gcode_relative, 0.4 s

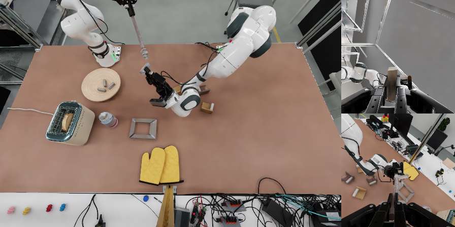R 239 -139 558, 68 27 -68, 62 -71 34, 8. L 410 -95 407, -34 -58 74, 38 64 67, 17. Camera 828 28 931, -35 -1 -94, 0 100 -1

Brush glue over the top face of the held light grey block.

T1 G91 G1 X32.4 Y-31.8 Z12.5 A6.6 B9.2 C11.1 S0.0
T2 G91 G1 X0.9 Y0.6 Z0.0 A0.0 B0.0 C0.1 S0.4
